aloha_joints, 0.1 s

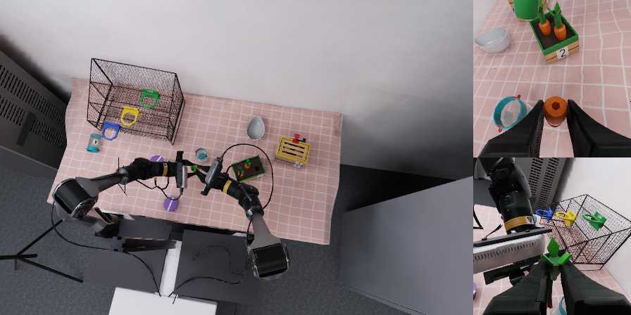R joints 20 75 -26 -63 -52 19, 234 -34 230, 38 90 -22, 90 -30 32, 13. L joints -35 95 -40 77 -30 -35, 258 -11 109, 27 -73 -63, -96 -13 -25, 23. Camera -6 -209 1212, 29 4 -96, 14 -99 1
[-0.609, 1.667, -0.702, 1.343, -0.532, -0.614, 0.23, 0.343, 1.314, -0.452, -1.105, -0.913, 0.333, 0.13]

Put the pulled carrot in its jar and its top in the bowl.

[-0.543, 1.665, -0.710, 1.374, -0.593, -0.672, 0.00, 0.325, 1.345, -0.500, -1.075, -0.851, 0.303, 0.00]
